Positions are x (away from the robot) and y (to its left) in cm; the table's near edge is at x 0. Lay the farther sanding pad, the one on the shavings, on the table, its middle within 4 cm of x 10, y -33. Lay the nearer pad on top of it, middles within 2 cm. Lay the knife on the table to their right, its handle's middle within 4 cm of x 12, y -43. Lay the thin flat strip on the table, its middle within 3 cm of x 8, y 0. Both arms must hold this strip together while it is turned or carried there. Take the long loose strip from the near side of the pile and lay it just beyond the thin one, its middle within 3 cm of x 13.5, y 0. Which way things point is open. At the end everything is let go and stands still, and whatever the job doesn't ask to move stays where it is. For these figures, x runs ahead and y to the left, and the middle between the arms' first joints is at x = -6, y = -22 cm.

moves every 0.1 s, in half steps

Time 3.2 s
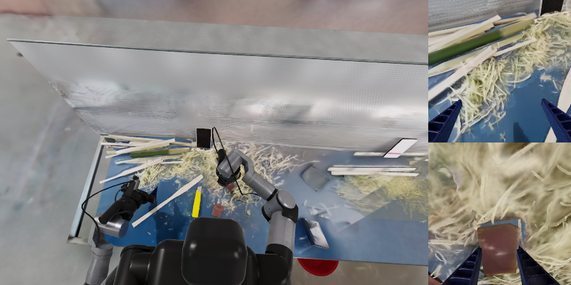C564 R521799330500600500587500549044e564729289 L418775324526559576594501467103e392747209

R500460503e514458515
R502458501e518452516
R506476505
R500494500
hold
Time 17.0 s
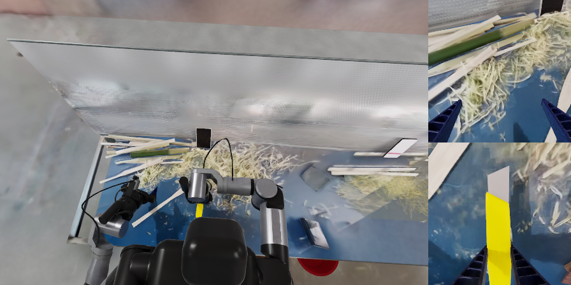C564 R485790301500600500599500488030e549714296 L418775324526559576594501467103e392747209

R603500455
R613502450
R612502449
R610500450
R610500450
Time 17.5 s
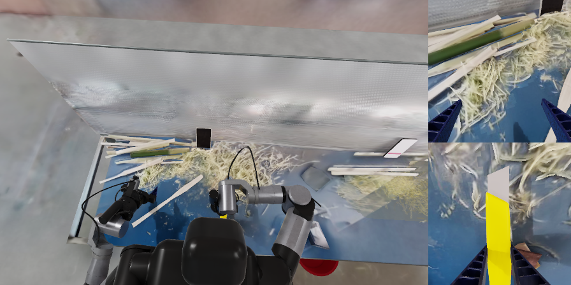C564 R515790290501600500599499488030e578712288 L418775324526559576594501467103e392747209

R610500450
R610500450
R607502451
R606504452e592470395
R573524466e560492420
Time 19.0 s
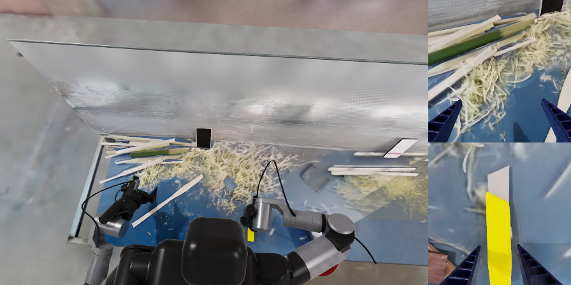C564 R547800276500600500599500489047e605708264 L418775324526559576594501467103e391747212

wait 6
R500474500 L502504494485492505500
R499450502 L505508488468484509500
R469448532502510501500 L515504489455472511492
R438458555502518501500 L513508485447458512492
R418476572503522503500 L522506484451452507488
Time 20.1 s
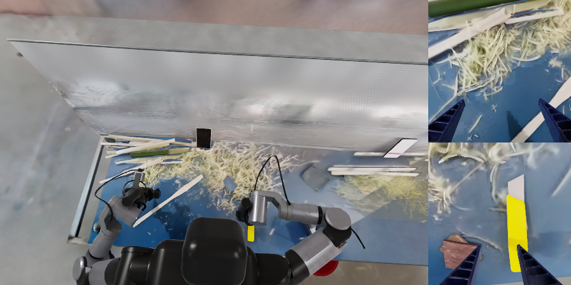C564 R538790282499600500598501479047e600708271 L418779319502586551600499496094e384746238

R411492577503526503500 L523510480453446502491e469426662
R410498575502528501500e421542569 L524516476457442494486e453384626
R411498577502528501500e417536561 L511524467456432493490e471394600
R410498578503528503500 L513528467461428490485e497442567
R410496578502528501500 L514528472469432486490
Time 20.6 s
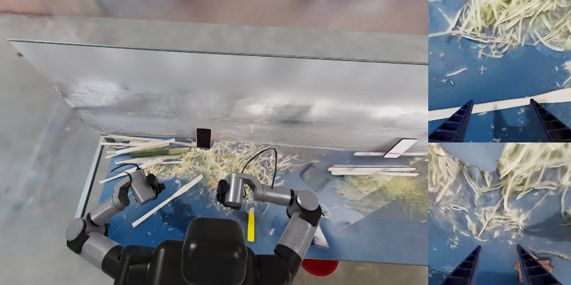C564 R513790301497600502589503455047e579716287 L424784311492599513584499554072e380730264

R411496577502526501500 L518530471475430483486
R411498577502528501500 L519530472479428482490e497504492
R413500575502528501500 L517530475485428481487e486498474
R413498575502528501500 L510530477489426482492
R413504578502530501500 L509524481493426483491
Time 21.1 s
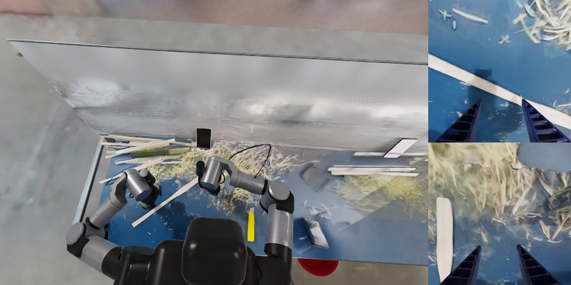C564 R492790318496600503577505437047e556717295 L429791305506600498537500593053e380732261

R413510578503532503500 L510522485496424483494e478498449
R430522561502528501500 L509518489499424486493e475490446
R446528549500522500500 L503516487501426490500
R468528533500514500500 L504514490502426491495
R483522522501510498500 L505512491502424491500
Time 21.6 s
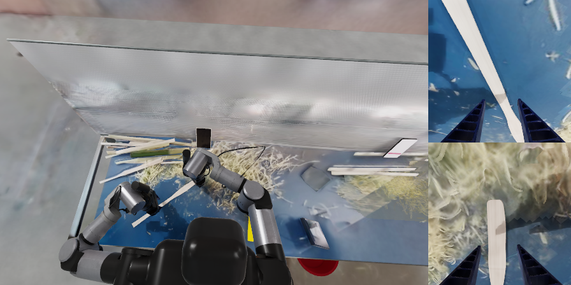C564 R474796333496600505562507422047e533717295 L431797302517598508458500591042e377735246

R495512512 L505508494502444494500
L505506494503466497500e501506477
R503498503 L503504497501484498500e497496492
L501502496
hold
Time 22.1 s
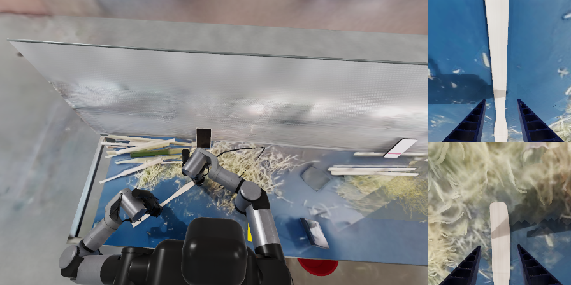C564 R473797334496600505561507421047e531718294 L431798302517598513439500579042e377737240

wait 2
R500504500 L501506498500500500493
R500506500 L501512498500500500493
R500508500 L501514498
R498508499 L500512500
R500508497 L500510500
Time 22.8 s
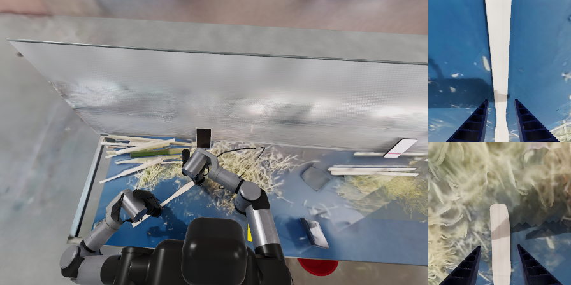C564 R474798334496600506561507421047e530718294 L432800301517598513439500579035e377737240

R500508497 L498510499
R498508499 L500510497
R498506499e503490503 L500508500
R498504499e505490504 L500504500500500500471
R505500504 L500500500500500500471
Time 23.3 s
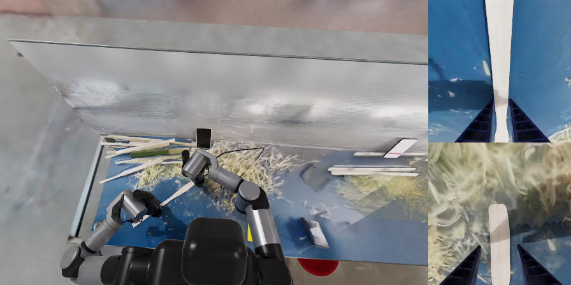C564 R473799333496600505561507421047e530717294 L431801301517598512439500579019e378738239

L500500500500500500484
L500500500500500500490
L500500500500500500490
L500500500500500500490
L500496500
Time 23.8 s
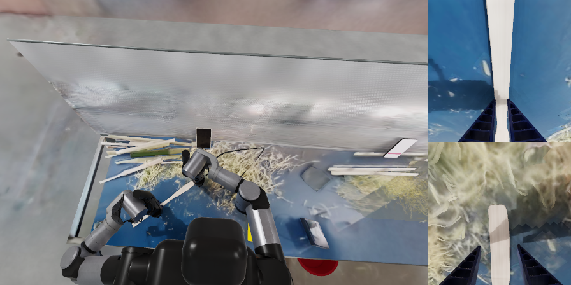C564 R473799334496600506561507421047e530717294 L431801301517598512439500579017e378738239

L500492500
L500490503
L500488503
L500492503
L500492503
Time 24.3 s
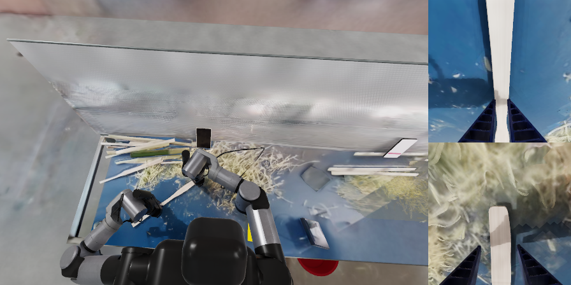C564 R473799334496600506561507421047e530717295 L432800301517598512439501579017e377737240

L499490502
L499490502
R500500500500500500462e505490504 L499494502
R500500500500500500462e505490504
R502498504503500500476
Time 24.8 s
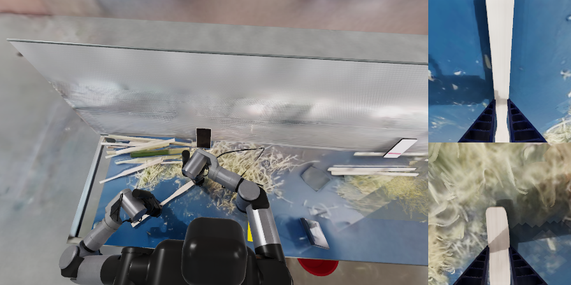C564 R473799333496600505560507421026e530716295 L432798301517598512439500579017e377737240

R502500501502500501485
R502500501500500500485
R500500503500500500485
hold
hold
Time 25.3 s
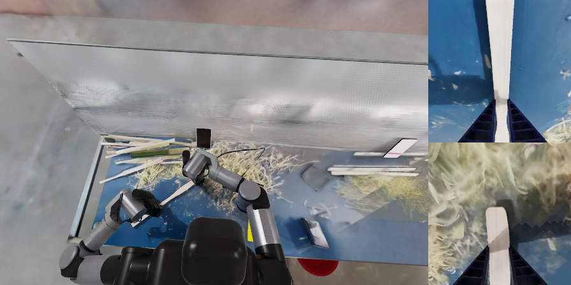C564 R473799333495600505560507421026e532716295 L431798301517598512439500579017e377736240

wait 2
R506494487500506500490 L498494493500506500490
R508486473498510499490 L496488486500510500490
R511484448498514499490 L494484473497516500490
R514482432498520499490 L491482465497522500490
R513488413498522499490 L490488454496526499490
